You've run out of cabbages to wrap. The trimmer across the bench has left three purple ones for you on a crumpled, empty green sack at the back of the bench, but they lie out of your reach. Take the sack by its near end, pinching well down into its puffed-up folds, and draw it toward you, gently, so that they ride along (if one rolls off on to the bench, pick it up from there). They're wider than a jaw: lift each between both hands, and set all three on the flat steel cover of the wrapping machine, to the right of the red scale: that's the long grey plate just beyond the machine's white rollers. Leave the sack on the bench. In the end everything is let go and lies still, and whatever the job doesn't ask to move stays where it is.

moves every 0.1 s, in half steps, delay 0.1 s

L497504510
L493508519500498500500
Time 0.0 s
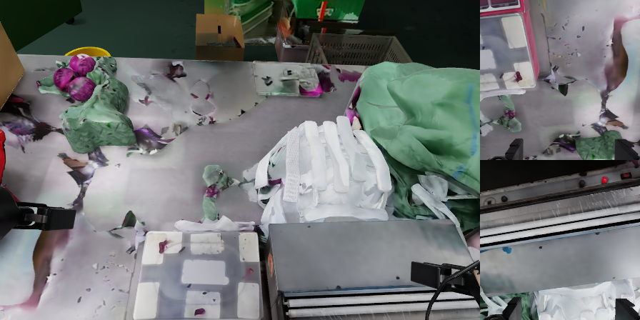C550 R585623297507588548401501511088 L428621314504586551400501507087

L484520547498494500500
L476532572496492500500
L463550609494486498500
L451562638494484498500
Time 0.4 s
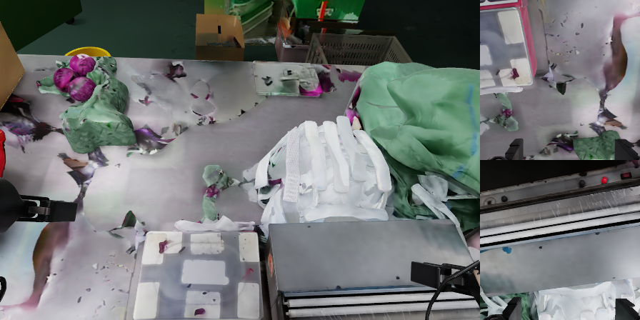C550 R585623297507588548401501511088 L427622317504586550400501506087

L443572663494480498500
L436580680492478499500
L431584690492476499500
L429588694492476499500
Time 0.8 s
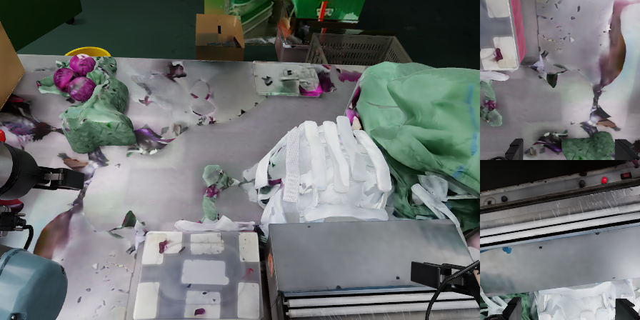C550 R585623297507588548401501511088 L421631337500588547400501498087

L428590696492476499500
L428590698492476499500
L428590698492476499500
L430590700492476499500
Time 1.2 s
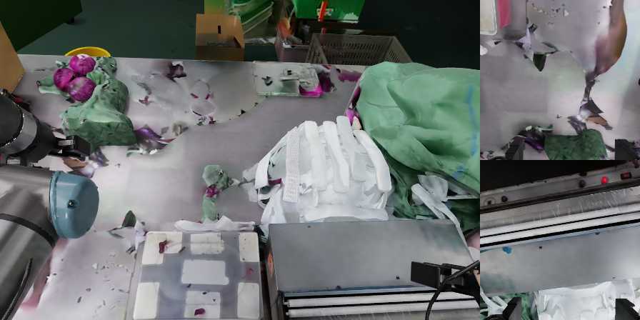C550 R585623297507588548401501511088 L412641361496590544401501488087

L430590700492476499500
L428592700492476499500
L428592698492476499500
L428592698492476499500
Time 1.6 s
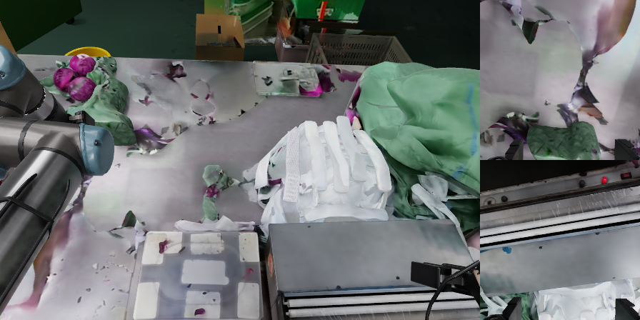C550 R585623297507588548401501511088 L404652385492591540403501478087

L428592698490476499500
L430594696490474499500
L433596690492476499500
L439598684492478499500
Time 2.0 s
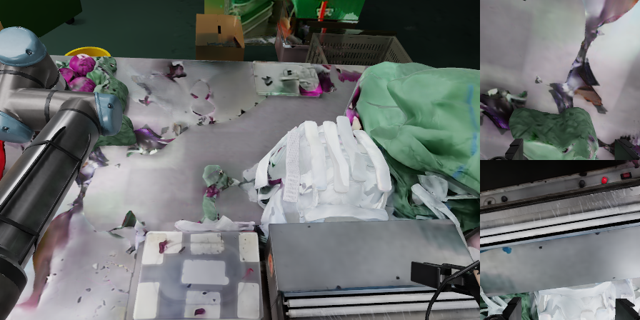C550 R585623297507588548401501511088 L396663409489593536405501468087

L447600669494482500500
L456604656494486500500
L468596631496492500500
L477590608
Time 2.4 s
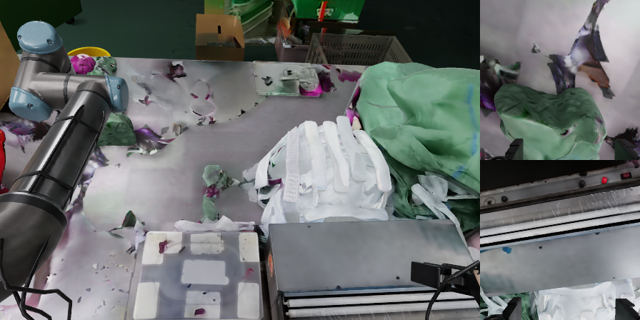C550 R585623297507588548401501511088 L390673428487594532408500461087

L484572580
L491556557
L495536537
L498522520
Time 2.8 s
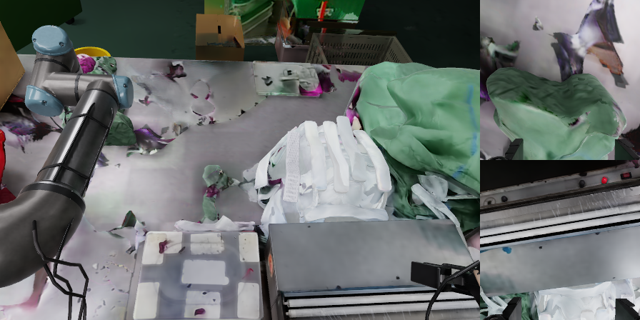C550 R585623297507588548401501511088 L387683441486594531409500459087

L497512512
L498508506
L498504502
L498504502
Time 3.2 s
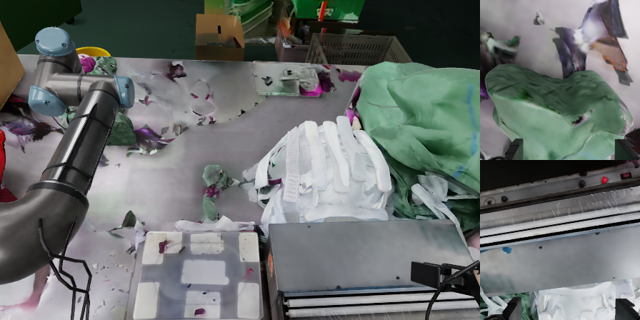C550 R585623297507588548401501511088 L387685443486594531409500459087

hold
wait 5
L500508504
L501516510
L504538524
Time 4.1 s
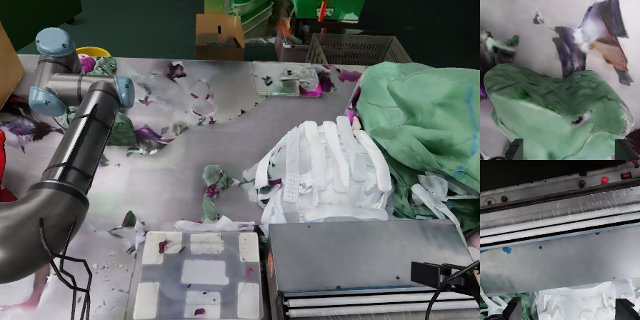C550 R585623297507588548401501511088 L387686443486594531409500459087

L505558538
L506576550
L509590557
L509594557
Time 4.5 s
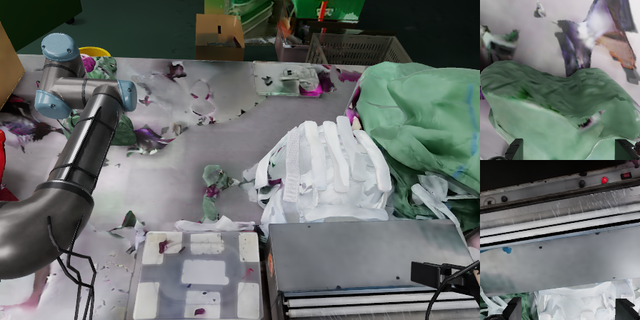C550 R585623297507588548401501511088 L387692447486594531409500459087

L507594556
L506586544
L505578534
L502568524
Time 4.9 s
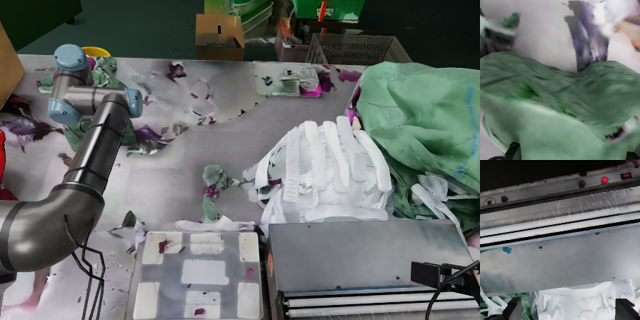C550 R585623297507588548401501511088 L388703453486594531409500459087

L501560518
L501548512
L501538510
L502524506
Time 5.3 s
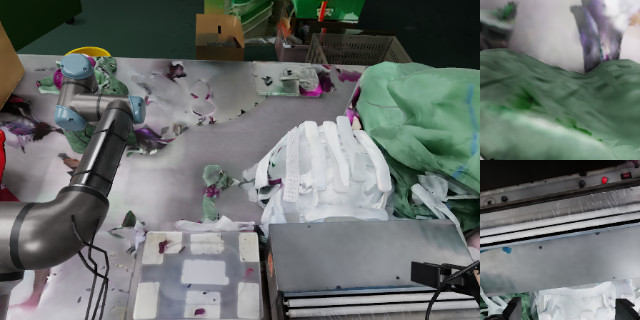C550 R585623297507588548401501511088 L388711455486594531409500459087

L502514504
L502508502
L502504502
L502504502
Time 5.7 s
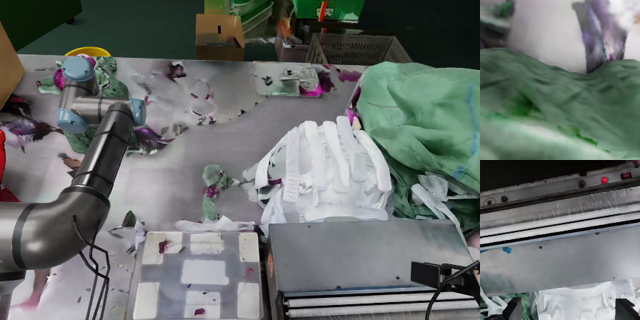C550 R585623297507588548401501511088 L388713456486594531409500459087

L502504500
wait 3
L502502500500500500460
L502502500500500500460
L502502500500500500460
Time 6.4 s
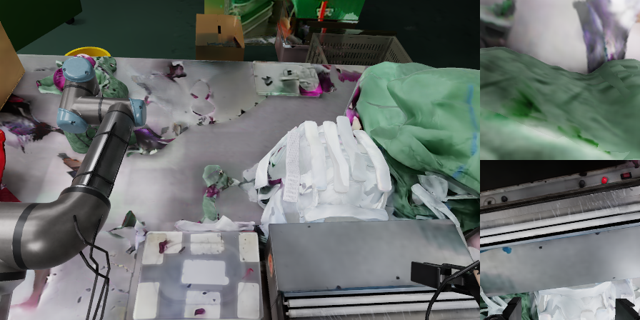C550 R585623297507588548401501511088 L388713456486594531409500459087

hold
L500504498498500500460
L500504496498498500460
L498504496498498500460
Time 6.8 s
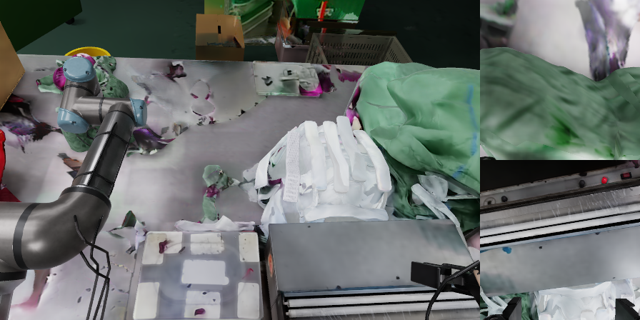C550 R585623297507588548401501511088 L388712456486594532409500459065

L498504496498498500460
L498504496498500500460
L498504496498500500460
L500504496
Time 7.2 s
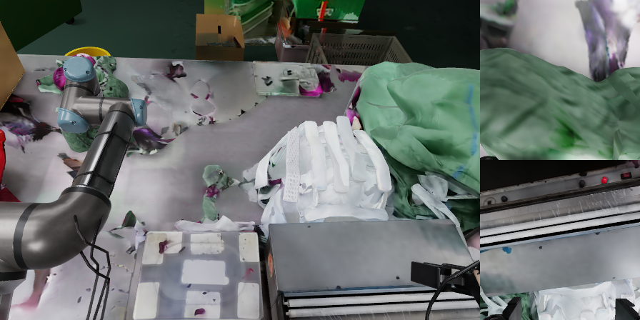C550 R585623297507588548401501511088 L388712456486594532409500459063

L500504496
L500504496
L500504496
L498504496
L498504496
L498504496
L500504498
L500504496
L500504496
L500504498
L498504498
L498504498
L498504498
L500504496
L500504496
L500504496
R498500500 L500504494
R496502502 L501504490
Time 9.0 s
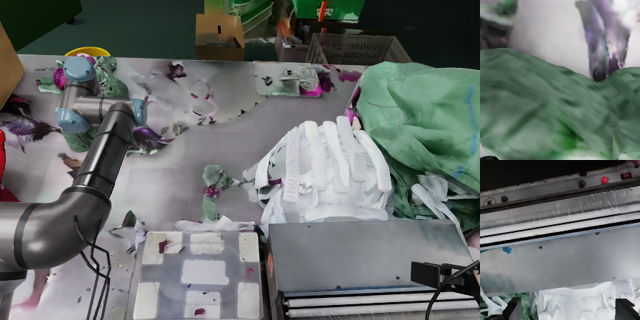C550 R585623297507588548401501511088 L388712456486594531409500459062

R492504503498502502500 L504504480498502500490
R488506505 L508504469498504498490
R483508507496504502500 L514504455498508498490
R479510510494506504500 L519504442498510498490
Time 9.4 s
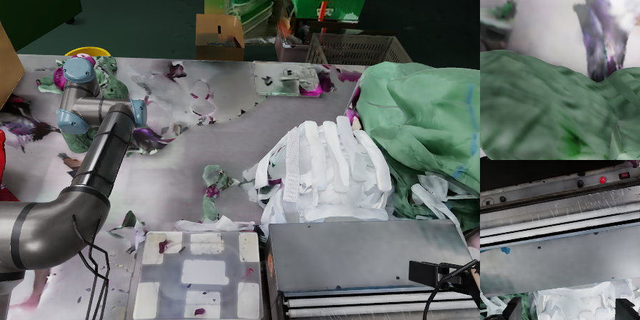C550 R584623297506588547401501512088 L388712455486594532409500459062

R471514514494508504500 L526504428498512498490
R465516515493510507500 L531504415496514498490
R459516519493512507500 L536504401496516498490
R453520520491512507500 L539506388496516498490
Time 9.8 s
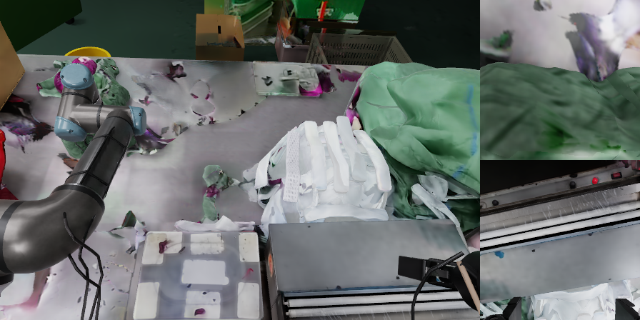C550 R581625299506589545401499515088 L391712447488594532407500464062

R450520522491514507500 L542506378496518498490
R448520524489514509500 L546506370496520498490
R446522524489514509500 L547506366494520498490
R446522526489514509500 L547506364494520498490
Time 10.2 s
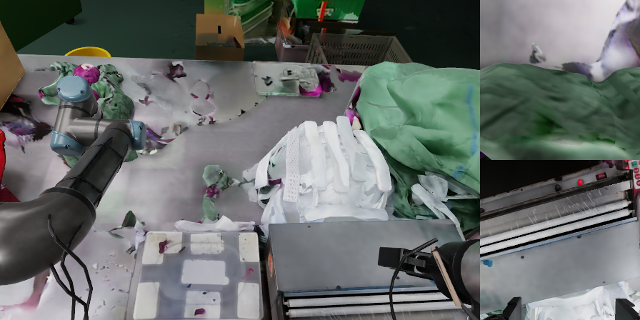C550 R575627301505591541402497520088 L395712434490594532404500471061

R444522527489514509500 L547506364494520498490
R444522527489514509500 L547506364494520498490
R442522527489516509500 L547504364496520498490
R440524527489516509500 L545506364496520498490
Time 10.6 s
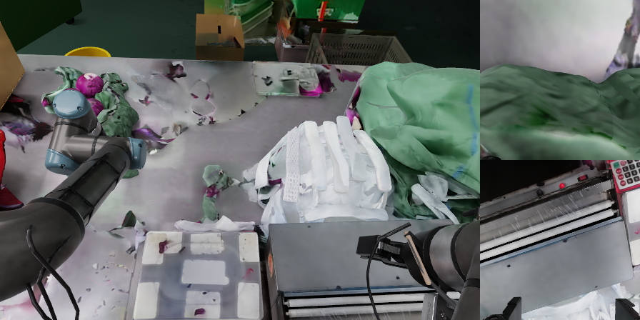C550 R568630304504593536404494526088 L401712419493595531402500479060

R436526527487516509500 L543506364496520498490
R432528530487518511500 L541504362496518498490
R424530532485518511500 L537504363494516498490
R419532535483520513500 L533504363494514498490
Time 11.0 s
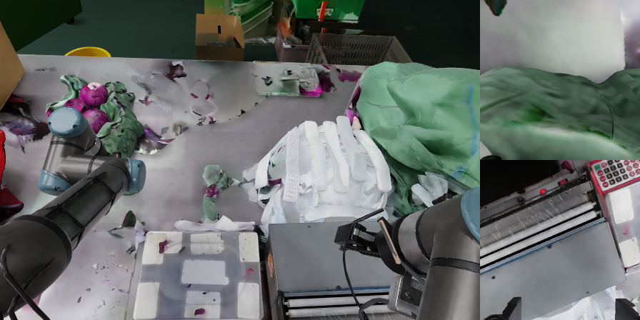C550 R560633308502595531406491533088 L406712403496595531401500486059

R413536539483522513495 L529504363494510498490
R407538542481524516495 L525504364494508500490
R399540544479526516492 L521504364496506500490
R393542547479528516490 L517504364496504500490
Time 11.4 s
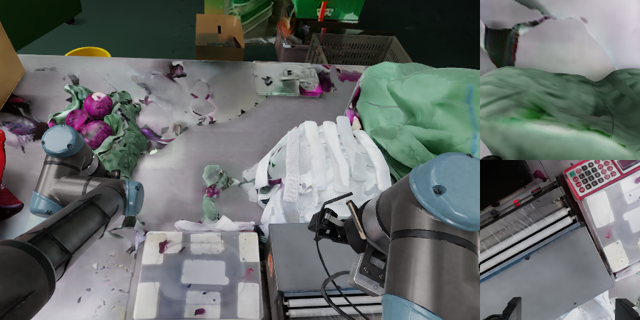C550 R550637312499597524410489542086 L409712387497596529400500491059

R387544547477528518493 L513504364
R386546549477530518494 L511504365494502498490
R384548550477530518493 L511504365
R382548550475530518500 L511504365
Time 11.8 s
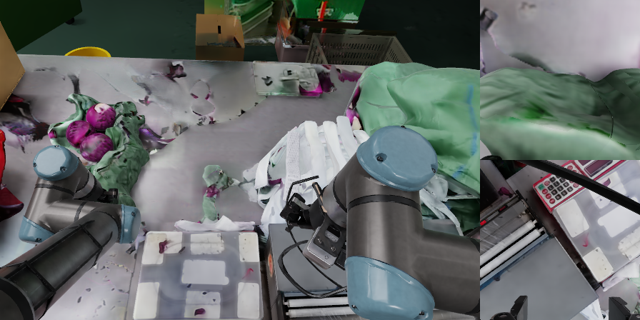C550 R537643318494599515417487554078 L411712372498596528400500493059

R382548550475530518494 L511504365
R380548552476530520494 L511504365494500500490
R380548552476530520494 L511504365
R380548552478530520494 L509504363
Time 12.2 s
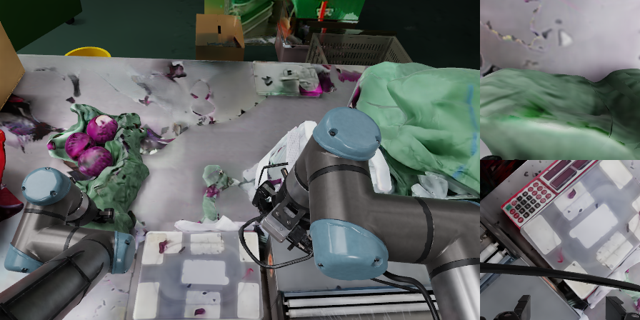C550 R523649324488599507425486565073 L413712356498596527400500493059

R380548552478530520493 L509504363
R380548552477530518494 L509504363494500498490
R380548552475530518493 L509504365
R380548552475530518494 L509504365
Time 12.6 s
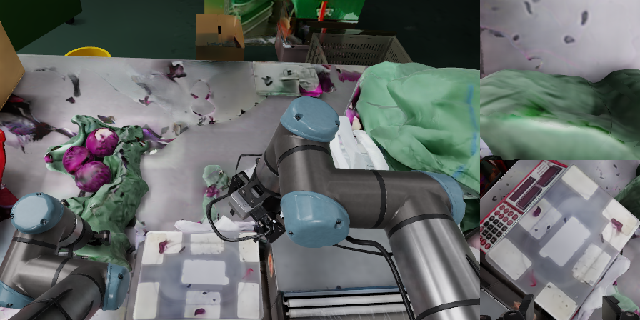C550 R509654330480598499435487575067 L414712341498597526400500493059

R380548552476530520494 L509504365
R380548552476530520494 L509504365494500500490
R382548550478530520494 L509504365
R384546550478530520494 L509504367
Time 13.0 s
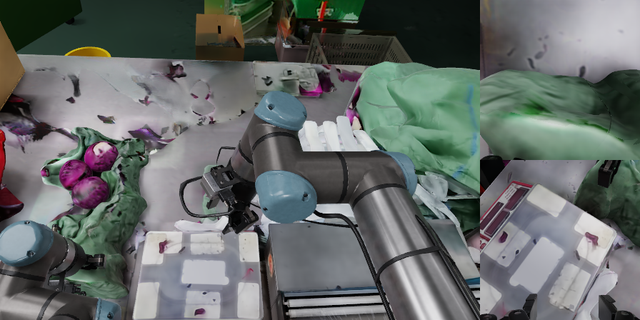C550 R494660337472596492446491584061 L415712325498597524400500493059

R390544549479528518494 L508504375
R395540547479526516495 L506504381496500498490
R407536542481522516495 L506504395
R417532537483520513500 L504504405
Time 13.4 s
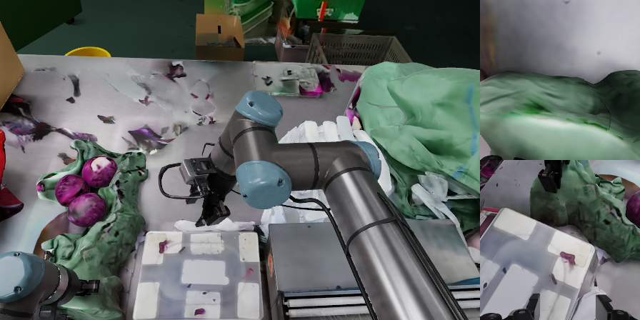C550 R481665342463592488457495590055 L416712311498597523400500493059

R432526530487516511500 L505504419496500500490
R442522525489514509500 L504504431
R457518520493512507500 L504504448
R467512515494508504500 L501504460
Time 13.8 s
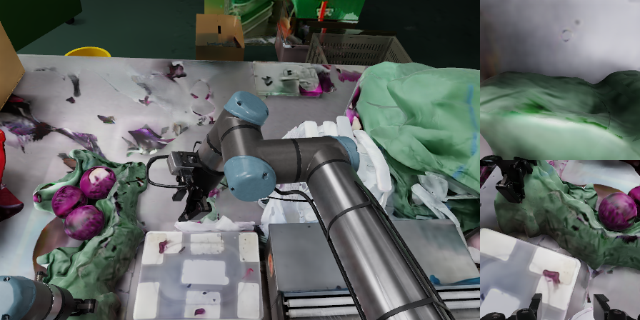C550 R472669346458589485464499593052 L417712301499598522400500493059

R479508510496506504500 L500504474
R487504507 L499504482
R492502505 L499504488
R496502502 L499504492
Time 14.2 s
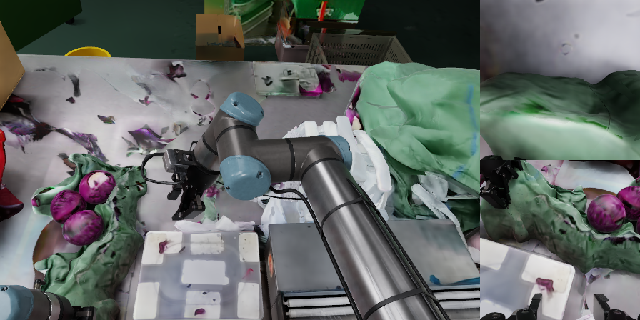C550 R469670348456588485467500594052 L417712298498598522400500493058

L499504492
L500504494
L500504494
L500504494
L500504494
L500502494
L500502494
L500502494
L500502494
L500504494
L500504496
L500504496
L500504496
L500502496
L500502496
L500502494
L500502494
L500502494
L500502496
L500502496
L500502496498500498529
L500502496498500498529
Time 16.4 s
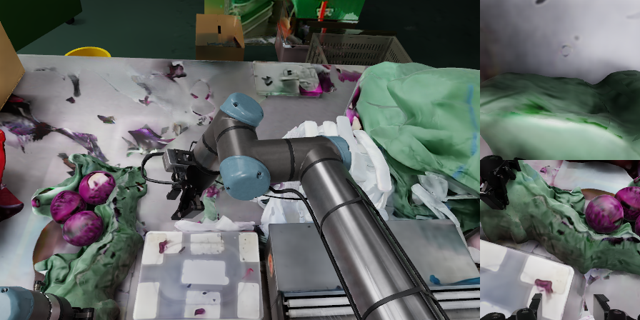C550 R469670348455588485467500594052 L417712297498598522400500493058

L500502496498500498529
L500502496498500500529
L498502496500500500524
L500500498500500500508
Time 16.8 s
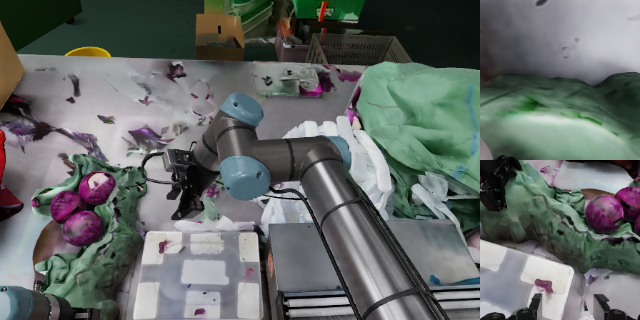C550 R469670348455588485467500594052 L417713297499598521400500493083

hold
hold
hold
hold
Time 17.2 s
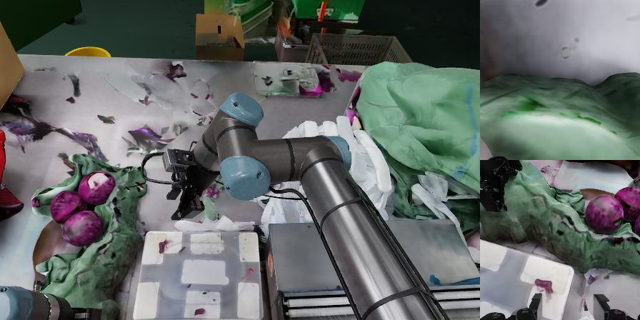C550 R469670348455588485467500594052 L417713297499598521400500493087

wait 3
L500490500
L500482500
L500450502
L500422504
R498500500 L498394506500496500500
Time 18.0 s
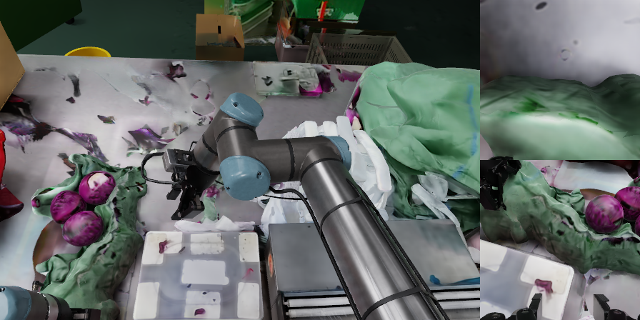C550 R469670348455588485467500594052 L417711296499598520400500493087

R494502502 L496376506500494498500
R482506505500496500500 L489386517497478492500
R471510508 L482400526495464488500
R453520514498492500500 L473430540492444481494
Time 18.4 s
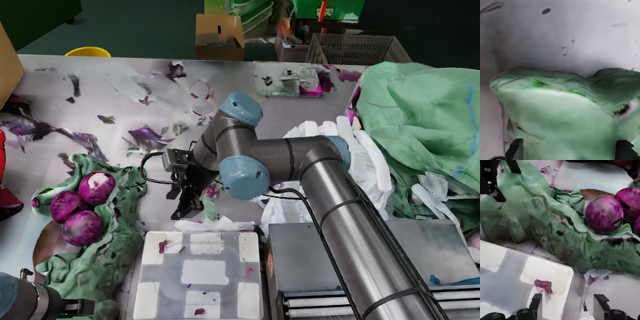C550 R468670348455588485467500594052 L416698297499598520401501489087

R439526515498490502500 L466454553488426475494
R429530518498488502500 L461474561486414471490
R423532520498488502500 L457484568485408469490
R419534521498488502500 L454490570485404467491
